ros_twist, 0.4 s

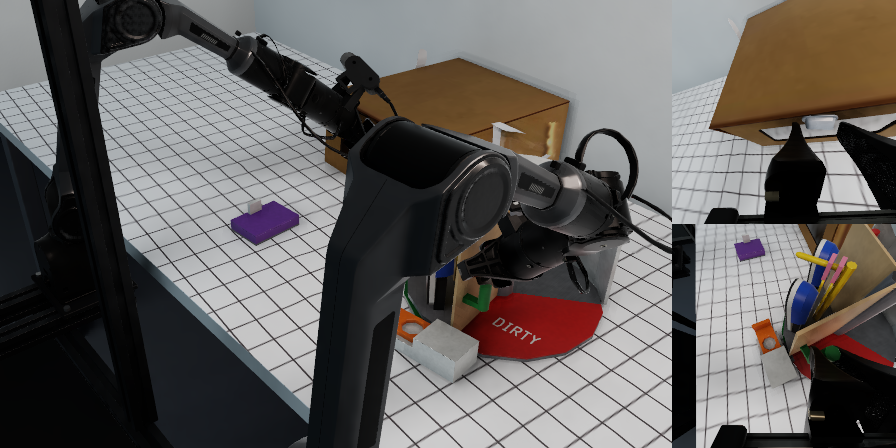R 359 -141 122, 16 64 -75, 97 -24 0, 15. L 490 270 122, 77 18 -62, -3 -95 -31, 46. Camera -207 -587 626, 51 68 -53, 80 -60 0

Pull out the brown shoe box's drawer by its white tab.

right_twist: {linear: {x: 0.000, y: -0.001, z: 0.000}, angular: {x: -0.01, y: 0.00, z: 0.00}}
right_gripper: {position: 0.011}
left_twist: {linear: {x: 0.000, y: 0.000, z: 0.000}, angular: {x: 0.00, y: 0.00, z: 0.00}}
left_gripper: {position: 0.047}
